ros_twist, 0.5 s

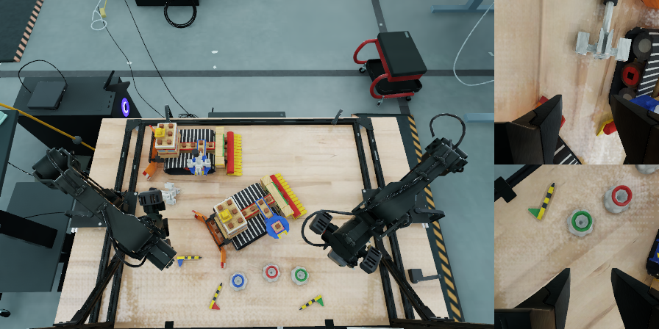R -175 -209 221, -20 24 -95, 63 77 7, 30. L -45 266 134, 56 -10 -82, 83 12 55, 37. Camera -304 19 1016, 43 -1 -90, -1 -100 0

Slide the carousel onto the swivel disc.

right_twist: {linear: {x: 0.000, y: 0.000, z: 0.000}, angular: {x: 0.00, y: 0.00, z: 0.00}}
right_gripper: {position: 0.031}
left_twist: {linear: {x: 0.074, y: 0.056, z: -0.055}, angular: {x: 0.03, y: -0.24, z: -0.19}}
left_gripper: {position: 0.036}
